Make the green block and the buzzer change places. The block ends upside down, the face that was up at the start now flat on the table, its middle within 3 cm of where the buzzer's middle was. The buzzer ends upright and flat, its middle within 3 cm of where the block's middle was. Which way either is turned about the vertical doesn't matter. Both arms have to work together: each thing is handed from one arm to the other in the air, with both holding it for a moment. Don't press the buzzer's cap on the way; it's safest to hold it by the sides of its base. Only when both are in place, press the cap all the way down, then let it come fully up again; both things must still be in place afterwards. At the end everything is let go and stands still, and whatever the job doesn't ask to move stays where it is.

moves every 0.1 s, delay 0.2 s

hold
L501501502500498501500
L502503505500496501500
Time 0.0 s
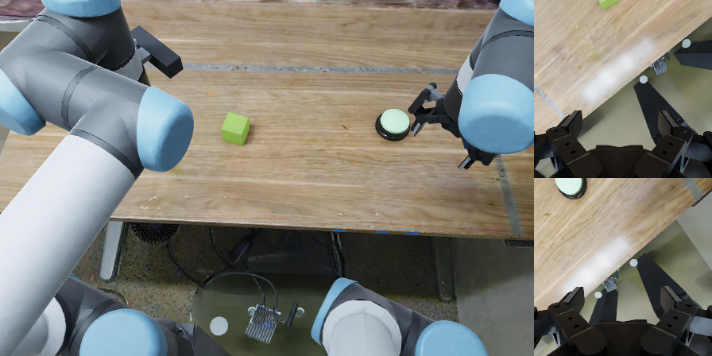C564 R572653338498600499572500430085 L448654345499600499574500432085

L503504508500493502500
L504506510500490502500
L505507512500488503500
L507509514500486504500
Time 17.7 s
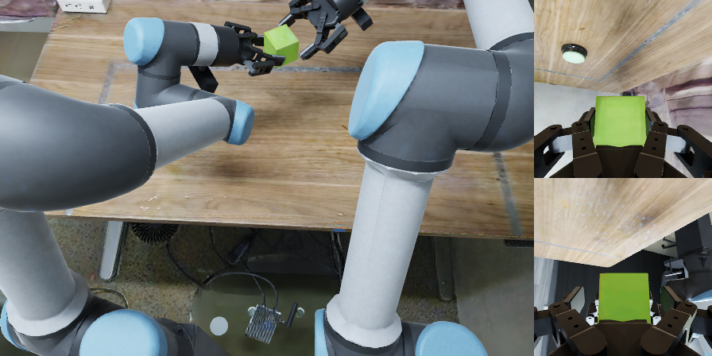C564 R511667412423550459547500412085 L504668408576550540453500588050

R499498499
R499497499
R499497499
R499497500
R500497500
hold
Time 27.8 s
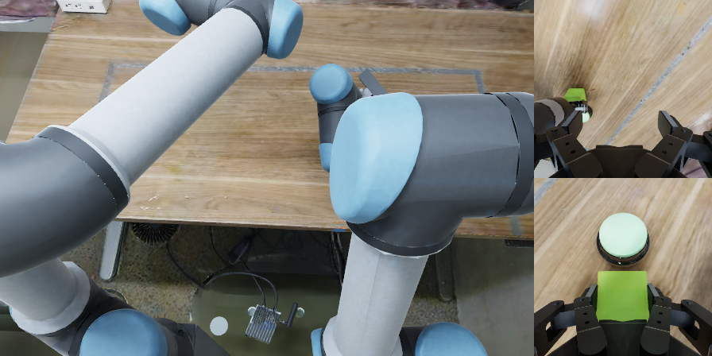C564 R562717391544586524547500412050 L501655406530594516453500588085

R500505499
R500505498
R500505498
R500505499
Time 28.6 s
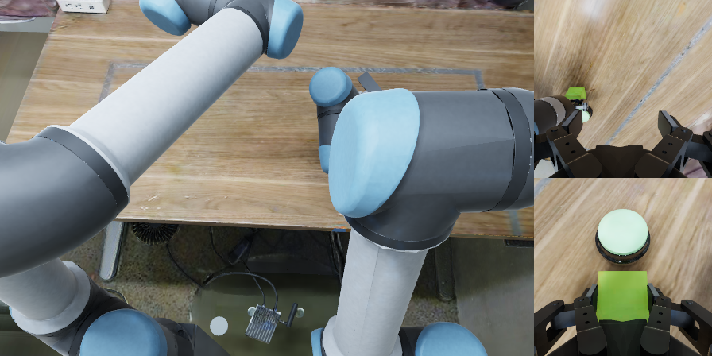C564 R562719391544586524547500412050 L501655406530594516453500588085

R500503499
R500503499
R500503499
R500503499
R500503499
R500503499
R500503499
R500503499
R500503499
R500503499
R500503499
R500503499499500500534
R500503499499500500534
R500497499499500500534
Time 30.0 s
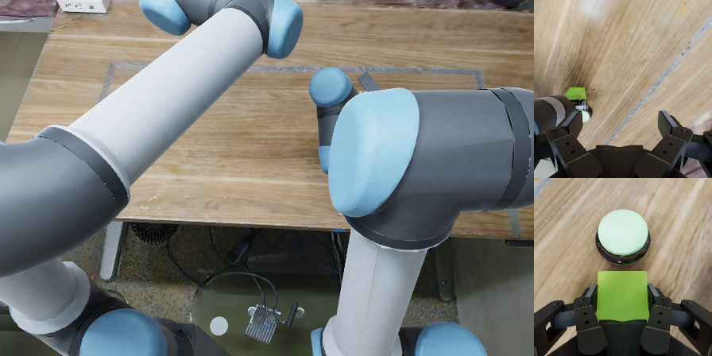C564 R562719391545586524547500412051 L501655406530594516453500588085

R500490499499500501528
R500485499500500501515
R500483500
R500483501
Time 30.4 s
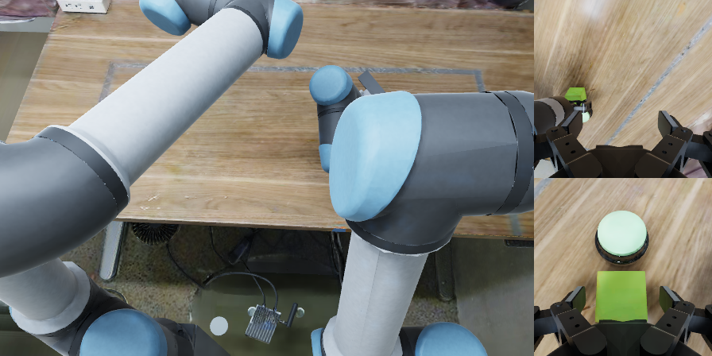C564 R562716391544587523547500412085 L501655406530594516453500588085

R500482501
R500484501
R500490501
R500495501
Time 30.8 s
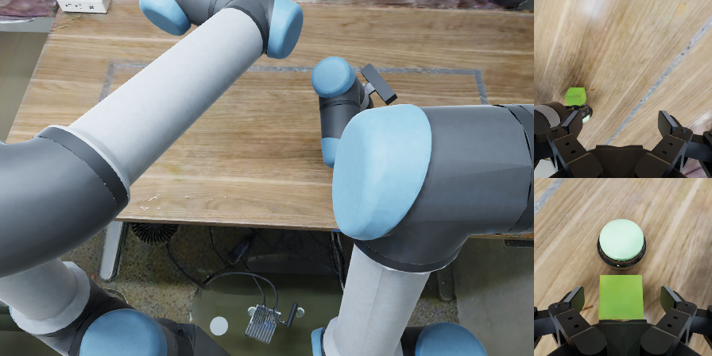C564 R562711391544587523547500412085 L501655406530594516453500588085

R500498501
R500498501
R500498501
R500498501
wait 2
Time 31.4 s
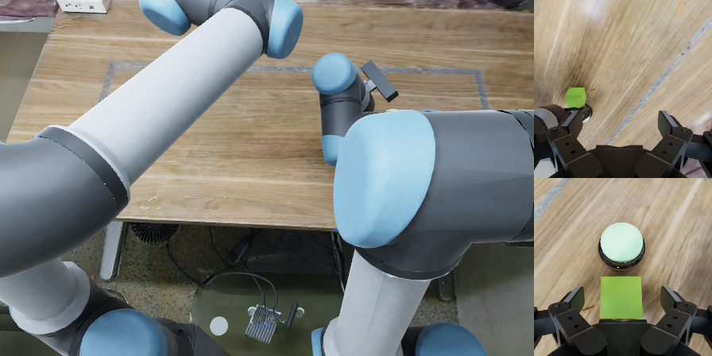C564 R562710391544587523547500412085 L501655406530594516453500588085

R501502502498500501500
R505507506495500504500
R511514511489499508500
R518520514485499513500
R522522515482498518500
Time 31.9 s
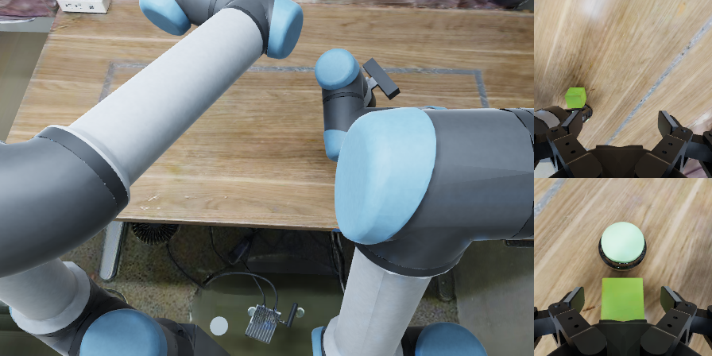C564 R564711393540590519547497412085 L501655406530594516453500588085

R525520514481499523500
R527515514482500526500
R528509513484502528500
R528504512487503528500
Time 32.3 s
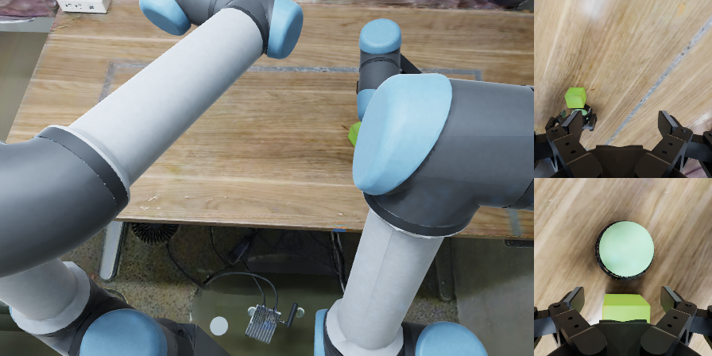C564 R572718398514599497550490414085 L501655406530594516453500588085

R526498510490504527500
R523494509494504523500
R519493507496504519500
R513496505498503512500
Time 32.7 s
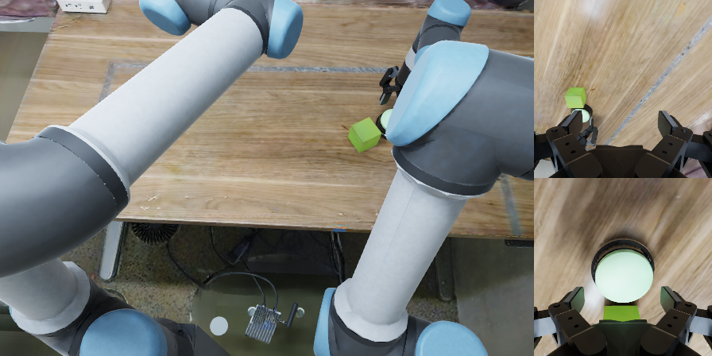C564 R582717402480597485549496413085 L501655406530594516453500588085

R506500502499501506500
R501502500
R500503499
R500503499
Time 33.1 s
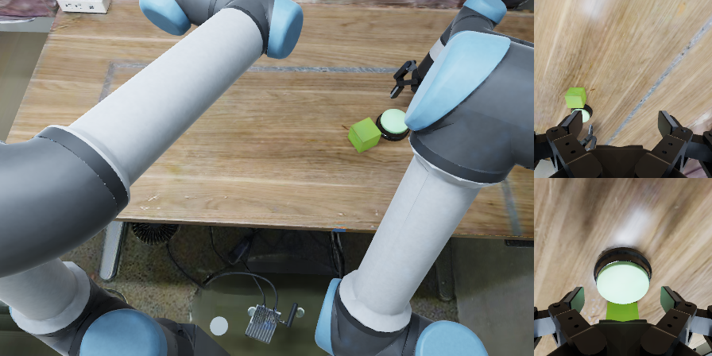C564 R585715403470594484547500412085 L501655406530594516453500588085

R500503499
R500503499
R500503499
R500502500
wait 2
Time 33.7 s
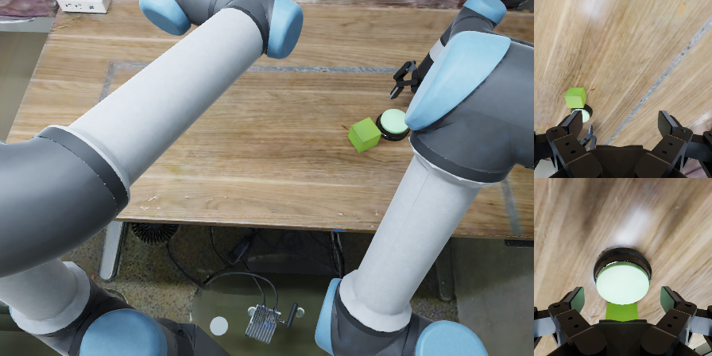C564 R585716403470594484547500412085 L501655406530594516453500588085

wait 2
R500505500
R500508500
R500511500
R500509499
R500509499
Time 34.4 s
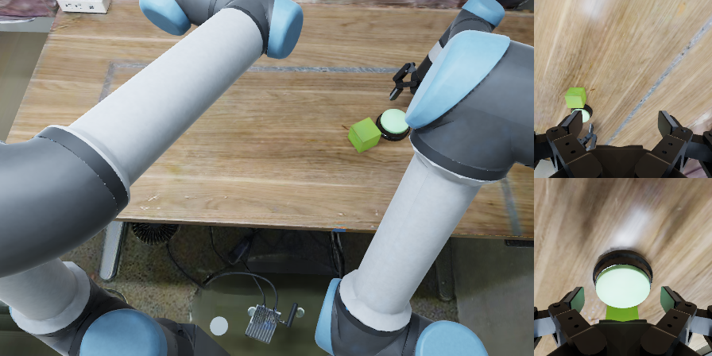C564 R585717403470594484547500412085 L501655406530594516453500588085

R500508499
R500508500
R500507499
R500506499
